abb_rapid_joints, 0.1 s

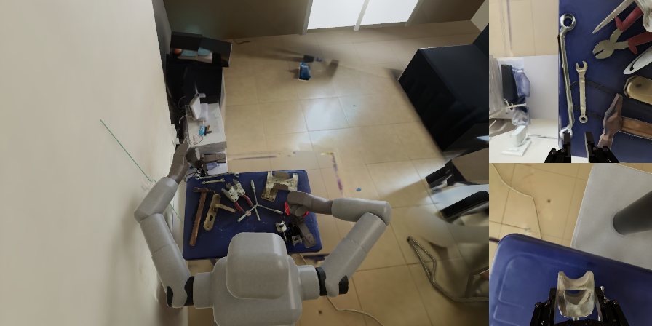R joints 97 49 -129 -110 -14 -49 63, 238 -230 53, -31 -9 -94, -27 96 0, 47. L joints -92 27 111 -52 -30 20 -62, 604 207 126, 15 -16 -97, -99 -7 -14, 18. Camera -83 26 1348, 51 -2 -86, -6 -100 -2
T_ROB_R: MoveAbsJ [96.7,49.4,-128.7,-109.6,-14.0,-49.5,63.1], vmax, fine, tool0;
T_ROB_R: g_MoveTo 47.2;
T_ROB_L: MoveAbsJ [-92.4,27.2,111.2,-51.5,-30.0,19.9,-62.0], vmax, fine, tool0;
T_ROB_L: g_MoveTo 17.7;

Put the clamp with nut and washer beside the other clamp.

T_ROB_R: MoveAbsJ [93.2,48.5,-128.9,-107.6,-17.9,-49.2,60.1], vmax, fine, tool0;
T_ROB_R: g_MoveTo 2.0;
T_ROB_L: g_MoveTo 17.3;
